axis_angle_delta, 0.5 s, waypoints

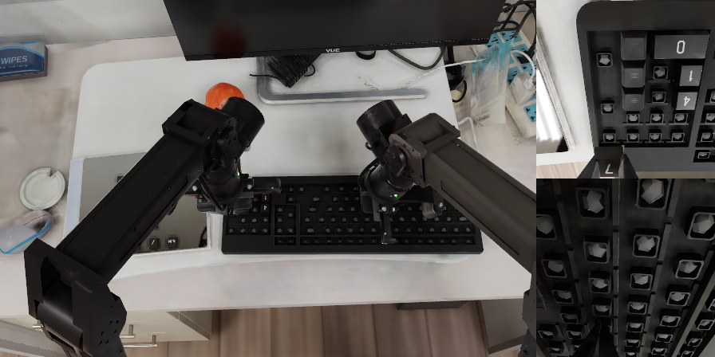R 317 -91 25, 0 24 -97, -100 2 0, 0. L 300 133 67, -7 1 -100, 1 -100 -1, 15. Camera 5 7 867, 40 7 -91, 0 -100 -8

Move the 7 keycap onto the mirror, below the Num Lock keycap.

right position: -0.2 0.4 -0.8; rotation: 0.37 0.71 0.61 1.1
left position: 0.2 8.1 -1.1; rotation: -0.09 -0.93 0.34 1.8; gripper: 0.0
